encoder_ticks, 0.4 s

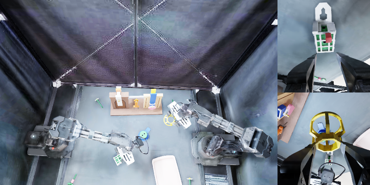R joints -30 -27 32 6 68 110, 116 -215 218, 6 27 -96, -77 -60 -22, 43. L joints -5 24 -2 -10 80 -37, -82 68 90, -14 22 -96, -84 -55 0, 36. Camera -240 -37 1267, 44 1 -90, 4 -100 1
1710,1739,2412,2111,2827,3303,43,1986,2326,2023,1934,2954,1630,36

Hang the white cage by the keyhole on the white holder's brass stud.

1710,1739,2412,2111,2827,3303,0,1989,2354,2041,1933,2914,1639,62
